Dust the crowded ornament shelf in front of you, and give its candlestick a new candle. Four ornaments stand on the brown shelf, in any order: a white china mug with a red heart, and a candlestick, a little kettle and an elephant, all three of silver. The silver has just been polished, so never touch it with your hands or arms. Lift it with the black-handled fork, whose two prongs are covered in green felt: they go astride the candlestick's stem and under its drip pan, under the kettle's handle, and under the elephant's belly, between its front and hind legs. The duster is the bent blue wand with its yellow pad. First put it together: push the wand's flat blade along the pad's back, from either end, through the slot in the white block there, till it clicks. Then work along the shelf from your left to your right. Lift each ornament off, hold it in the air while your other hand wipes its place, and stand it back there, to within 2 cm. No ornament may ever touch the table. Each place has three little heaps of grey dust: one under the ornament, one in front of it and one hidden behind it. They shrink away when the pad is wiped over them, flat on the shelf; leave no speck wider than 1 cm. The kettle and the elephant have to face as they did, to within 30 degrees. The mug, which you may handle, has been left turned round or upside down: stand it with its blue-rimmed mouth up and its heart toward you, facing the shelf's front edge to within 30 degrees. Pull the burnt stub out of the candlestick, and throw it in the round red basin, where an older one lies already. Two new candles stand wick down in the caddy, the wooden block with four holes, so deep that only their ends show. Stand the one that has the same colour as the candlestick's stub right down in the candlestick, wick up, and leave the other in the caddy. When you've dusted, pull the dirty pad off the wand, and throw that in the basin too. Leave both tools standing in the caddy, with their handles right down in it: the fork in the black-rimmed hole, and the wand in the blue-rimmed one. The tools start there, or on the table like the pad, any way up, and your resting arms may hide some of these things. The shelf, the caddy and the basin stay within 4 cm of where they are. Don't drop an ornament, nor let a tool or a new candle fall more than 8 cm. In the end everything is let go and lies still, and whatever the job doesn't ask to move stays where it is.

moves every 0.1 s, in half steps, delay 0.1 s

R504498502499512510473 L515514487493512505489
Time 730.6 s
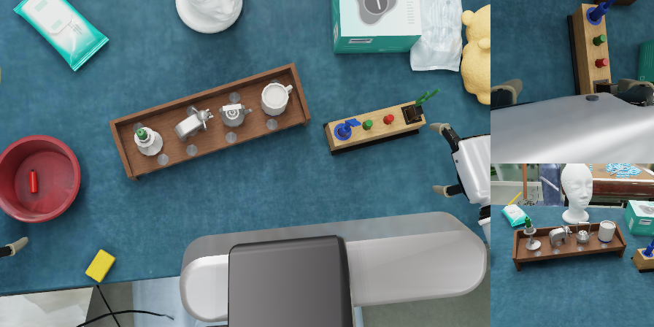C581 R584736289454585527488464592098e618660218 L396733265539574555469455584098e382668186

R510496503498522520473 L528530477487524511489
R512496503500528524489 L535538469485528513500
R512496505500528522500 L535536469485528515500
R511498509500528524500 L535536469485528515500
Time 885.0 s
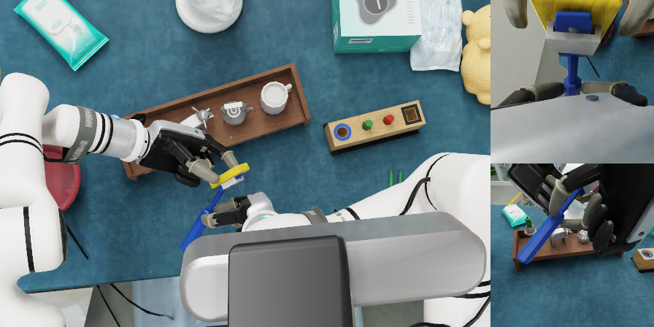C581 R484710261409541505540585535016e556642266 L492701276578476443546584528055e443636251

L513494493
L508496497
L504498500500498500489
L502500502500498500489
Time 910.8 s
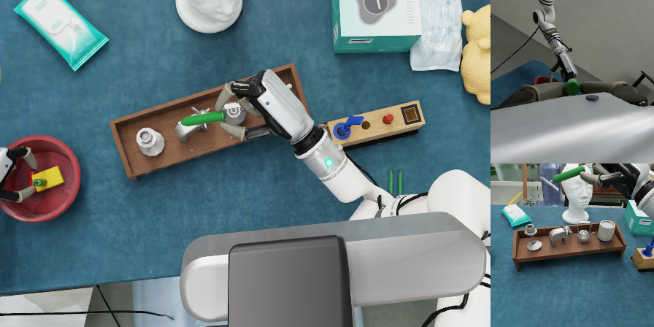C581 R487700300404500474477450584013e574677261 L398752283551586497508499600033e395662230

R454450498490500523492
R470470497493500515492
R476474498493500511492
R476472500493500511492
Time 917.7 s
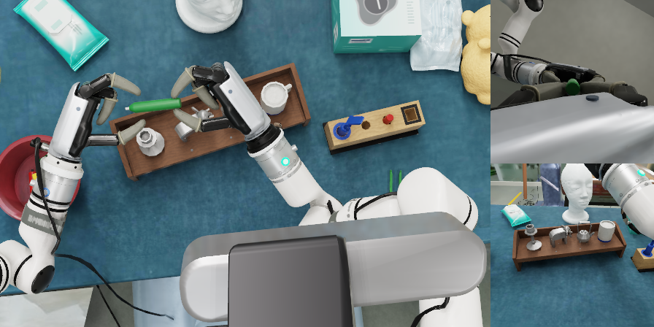C581 R474685300406475475488455589013e565679262 L462686299599496510490466594034e403655239

L512500501
L506500501498500498490
L502500500498500500490
hold
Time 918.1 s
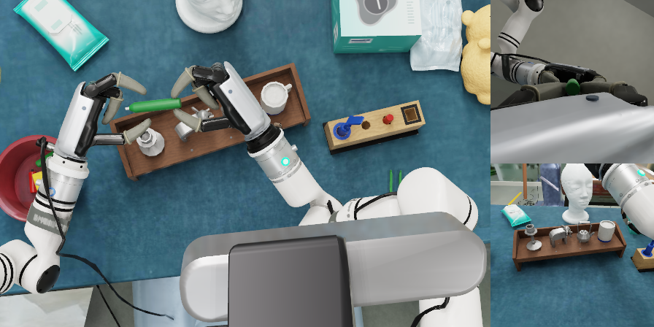C581 R474685300406475475488455589013e565679262 L463686299599495510489467594032e403656239

hold
hold
hold
L500500500500500500474
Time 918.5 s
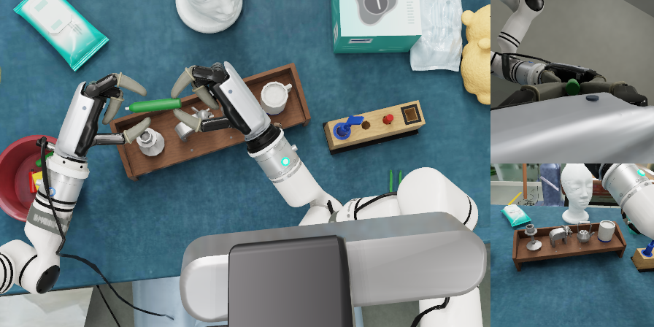C581 R474685300406475475488455589013e565679262 L464686299599495509489467594030e403655239

L500500500500500500474
L500500500500500500491
L500500500500500500491
L500500500500500500491
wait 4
R500500500500500500528
R500500500500500500528
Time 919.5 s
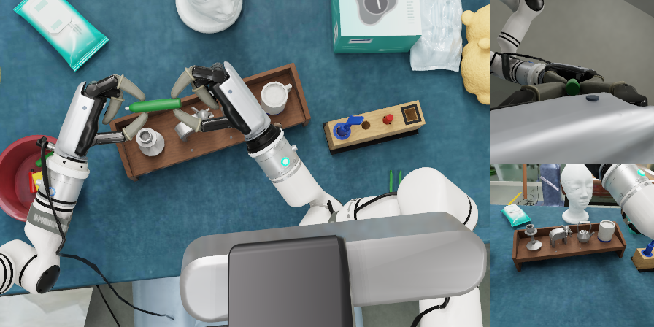C581 R474685300406475475488455589015e565679262 L464686299599495509490467594015e403655239

R500500500500500500518
R500500500500500500505
hold
hold
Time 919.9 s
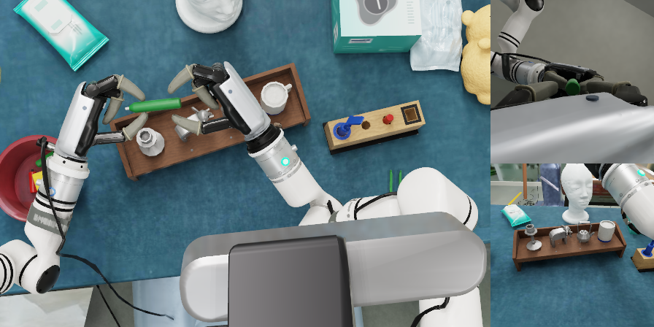C581 R474685300406475475488455589030e565679262 L464686299599495509490467594015e403655239

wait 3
R526508506
R553514513
R564528522499506490500
R558534522498508480500
R544540518493510473519 L496510500503504514491
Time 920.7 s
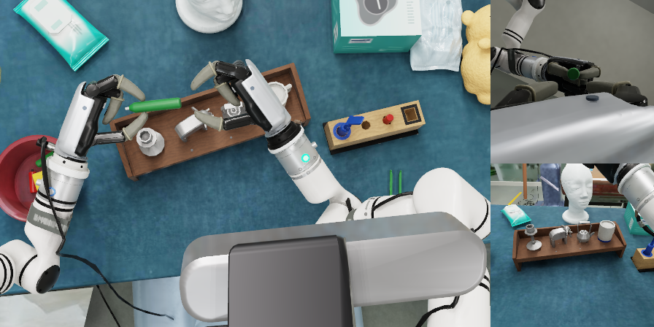C581 R484690302405480477488457590030e572677261 L464686299599495509490467594015e403655239

R533542517491512467519 L494522501507508529491
R527542515489512467511 L490526503509508535491
R529542517491512467500 L492526501507510535491
R527542517491512467500 L492524501507510535491
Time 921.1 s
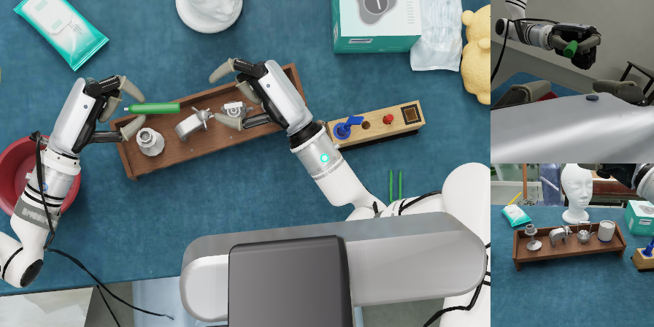C581 R490698306401502487487466593045e578669262 L462691299599516504503462592015e404651239

R527542515489512467500 L492524501509510535491
R525540514489512467500 L490524501507510535491
R527542515491512467500 L490526501507510535491
R525540514491512469500 L492526501509508535491
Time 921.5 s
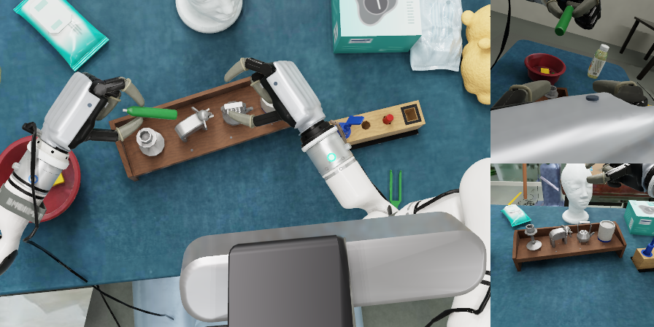C581 R494706309403523494488474596045e580661262 L461695299593537499517460590015e404646239

R527542515489512467500 L492526501507508535491
R525540514489512467520 L492524501507510535491
R525540516491512467520 L490524501507510535491
R525540514491512469511 L492524501507510535491
